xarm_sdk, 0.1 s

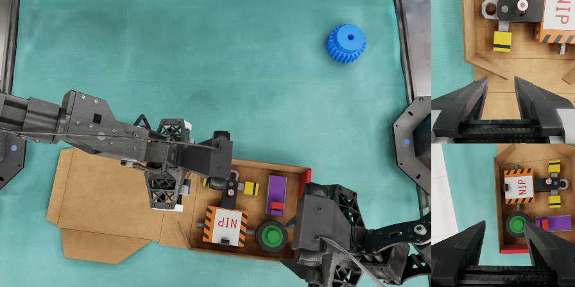R -183 -108 207, -1 55 -83, 97 -20 -14, 43. L -60 48 77, -5 -31 -95, -100 10 2, 29. Camera -160 13 786, 22 -2 -98, -1 -100 2
right.set_servo_cartesian([-183.4, -108.2, 206.8, -170.1, -32.3, 72.9])
right.set_gripper_position(554)
left.set_servo_cartesian([-59.6, 48.3, 76.9, 178.9, -18.0, -95.2])
left.set_gripper_position(378)

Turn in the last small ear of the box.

right.set_servo_cartesian([-192.5, -96.5, 211.6, -168.3, -32.7, 64.1])
right.set_gripper_position(557)
left.set_servo_cartesian([-36.5, 76.5, 87.4, 172.3, -17.0, -94.0])
left.set_gripper_position(386)
